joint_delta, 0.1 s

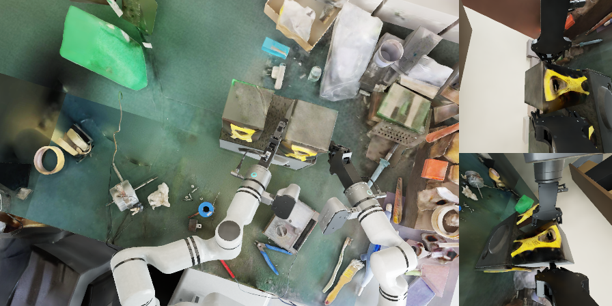R joints 89 74 -100 -48 -94 -66 96, 577 9 414, 58 63 -52, 59 13 80, 0. L joints 52 42 9 90 92 45 -174, 549 137 412, 85 -2 -52, -52 -10 -85, 64. Camera 380 193 1592, 6 3 -100, 45 -90 0

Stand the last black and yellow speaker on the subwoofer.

R503516510504511511491500 L503511493503521467482500
